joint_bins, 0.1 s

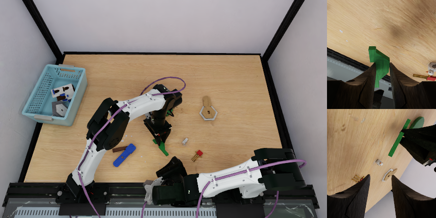R joints 97 85 40 -27 45 -29, 105 -52 88, 68 31 -67, 58 33 74, 35. L joints -47 128 101 -77 6 -80, 210 6 54, -25 12 -96, 54 -81 -24, 21. Camera -152 0 963, 50 -1 -87, 0 -100 1

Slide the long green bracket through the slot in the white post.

129 134 128 136 134 129 101 128 128 128 128 128 128 0
